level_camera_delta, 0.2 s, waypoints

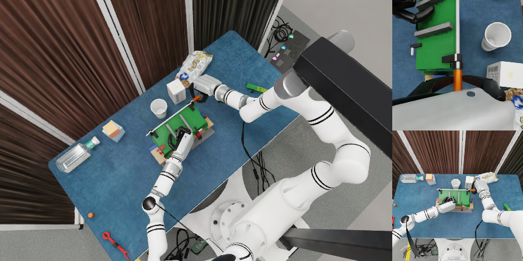R -1 1016 495, -38 87 -31, -63 1 78, 13, tips -9 82 127, -8 119 133, -15 88 81, -33 87 76, -52 92 73. L -92 1039 355, -56 40 72, 79 0 61, 20, tips -7 76 137, -5 120 143, 6 89 89, 23 90 84, 42 97 82. Camera 1201, 0 94 33, 100 0 0

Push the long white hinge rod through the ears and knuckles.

R496499496500499500487t500500500i500500500 L500500500500500500507t500501500i500500500m500500500l500500500
